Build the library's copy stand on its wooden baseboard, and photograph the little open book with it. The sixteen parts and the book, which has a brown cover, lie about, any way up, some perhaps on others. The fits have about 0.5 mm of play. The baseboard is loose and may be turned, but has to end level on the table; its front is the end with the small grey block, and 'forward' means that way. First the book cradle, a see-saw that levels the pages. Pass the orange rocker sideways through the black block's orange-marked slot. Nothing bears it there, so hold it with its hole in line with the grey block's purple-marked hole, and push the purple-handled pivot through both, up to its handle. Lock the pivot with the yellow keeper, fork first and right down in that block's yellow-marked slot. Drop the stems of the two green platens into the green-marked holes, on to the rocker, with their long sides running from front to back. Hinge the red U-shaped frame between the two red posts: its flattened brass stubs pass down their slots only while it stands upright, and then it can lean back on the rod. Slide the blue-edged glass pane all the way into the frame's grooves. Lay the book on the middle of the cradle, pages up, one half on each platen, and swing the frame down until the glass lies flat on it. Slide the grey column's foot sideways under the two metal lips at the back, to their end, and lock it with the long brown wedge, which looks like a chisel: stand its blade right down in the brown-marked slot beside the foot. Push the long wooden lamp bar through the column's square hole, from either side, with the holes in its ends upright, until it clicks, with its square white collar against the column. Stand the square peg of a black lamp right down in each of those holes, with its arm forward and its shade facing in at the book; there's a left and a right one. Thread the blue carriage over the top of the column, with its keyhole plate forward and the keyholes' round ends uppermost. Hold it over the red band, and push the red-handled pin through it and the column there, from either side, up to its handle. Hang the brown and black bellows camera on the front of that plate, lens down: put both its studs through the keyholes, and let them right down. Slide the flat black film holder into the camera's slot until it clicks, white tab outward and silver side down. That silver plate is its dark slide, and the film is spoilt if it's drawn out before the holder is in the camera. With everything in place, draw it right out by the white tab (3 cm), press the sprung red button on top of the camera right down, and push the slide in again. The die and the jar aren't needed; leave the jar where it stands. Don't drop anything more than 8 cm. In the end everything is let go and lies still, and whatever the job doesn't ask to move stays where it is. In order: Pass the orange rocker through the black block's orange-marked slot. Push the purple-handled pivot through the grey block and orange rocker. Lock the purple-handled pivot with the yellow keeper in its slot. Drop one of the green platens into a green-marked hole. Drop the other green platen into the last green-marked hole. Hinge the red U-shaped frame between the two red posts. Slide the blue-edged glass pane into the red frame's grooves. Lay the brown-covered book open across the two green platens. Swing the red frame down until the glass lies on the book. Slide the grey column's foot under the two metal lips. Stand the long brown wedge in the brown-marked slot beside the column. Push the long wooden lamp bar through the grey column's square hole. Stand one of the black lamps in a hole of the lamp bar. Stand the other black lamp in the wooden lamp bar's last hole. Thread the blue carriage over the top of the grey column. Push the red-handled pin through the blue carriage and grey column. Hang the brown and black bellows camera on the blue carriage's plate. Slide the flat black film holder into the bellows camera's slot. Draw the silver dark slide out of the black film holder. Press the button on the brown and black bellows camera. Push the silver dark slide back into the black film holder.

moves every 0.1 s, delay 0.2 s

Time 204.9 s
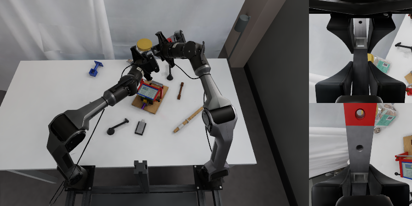C559 R503656415438555557540584463024 L497653407528527592541583463025

R500497499 L500503501
R500495498 L500504502
R500495498 L500504502
R499495498 L500504501
R499496498 L500504501
